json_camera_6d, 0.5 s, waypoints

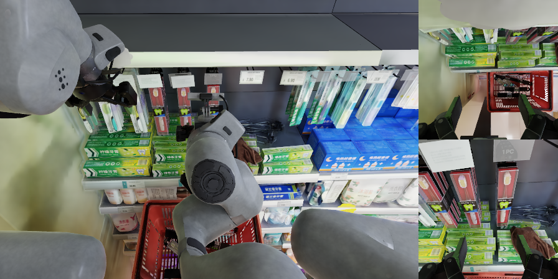R -18 -41 698, -7 -32 95, 100 -3 6, 79. L -241 -71 596, -4 34 94, 100 -3 5, 88. Camera 733, 1 -73 -68
{"right": {"position": [-0.018, -0.041, 0.698], "rotation": [-0.013, -0.948, -0.318, 0.998, -0.035, 0.061], "gripper": 0.079}, "left": {"position": [-0.241, -0.071, 0.596], "rotation": [-0.047, -0.940, 0.338, 0.998, -0.031, 0.051], "gripper": 0.088}}

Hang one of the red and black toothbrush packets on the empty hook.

{"right": {"position": [-0.106, -0.040, 0.722], "rotation": [0.003, -0.819, -0.574, 0.998, -0.029, 0.048], "gripper": 0.068}, "left": {"position": [-0.241, -0.071, 0.596], "rotation": [-0.047, -0.940, 0.338, 0.998, -0.031, 0.051], "gripper": 0.088}}
